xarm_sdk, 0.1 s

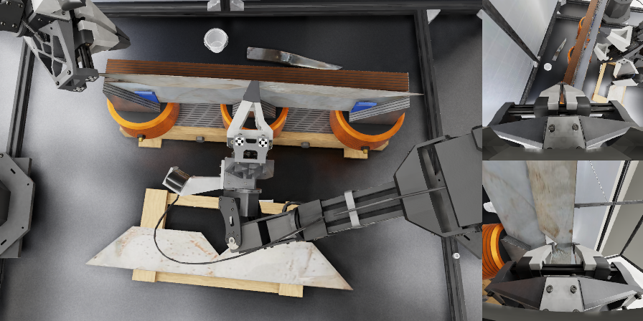R 131 -34 229, 96 -7 27, -27 0 96, 43. L 197 149 264, 23 -62 -75, -96 -27 -8, 0. Camera -129 -23 805, 26 1 -97, -1 -100 -1
right.set_servo_cartesian([130.6, -34.1, 229.5, 74.4, -1.3, 86.2])
right.set_gripper_position(566)
left.set_servo_cartesian([196.6, 149.1, 264.1, -174.1, -40.8, -78.2])
left.set_gripper_position(0)

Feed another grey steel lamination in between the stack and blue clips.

right.set_servo_cartesian([131.6, -35.1, 218.1, 74.3, -0.2, 86.2])
right.set_gripper_position(394)
left.set_servo_cartesian([196.6, 149.1, 263.8, -174.1, -40.8, -78.1])
